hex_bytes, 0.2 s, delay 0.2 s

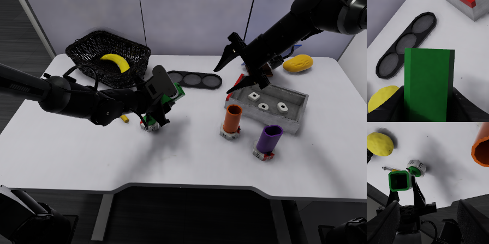R 102 345 419, -62 78 4, 48 43 -76, 59. L -51 431 441, 46 56 69, 50 48 -72, 39. Camera 536, -1 77 63, 100 1 0

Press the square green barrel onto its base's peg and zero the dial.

7F87E28388257DC7DB67687586E87F7F38EA818FFF
